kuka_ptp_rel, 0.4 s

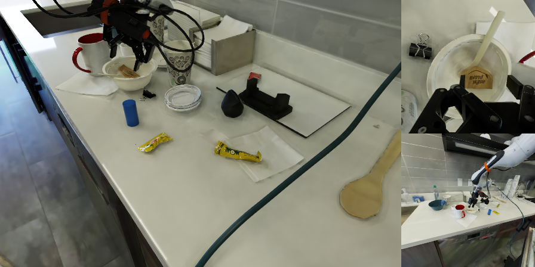R joints 20 23 -15 -115 37 130 -30, 576 133 69, -7 38 -92, -17 91 38, 69. Camera 69 -422 387, 67 40 -63, 51 -86 -1

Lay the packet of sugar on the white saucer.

PTP_REL {A1 -0.37, A2 -0.10, A3 0.42, A4 -0.06, A5 -0.23, A6 0.09, A7 0.16}
GRIP(68.8)
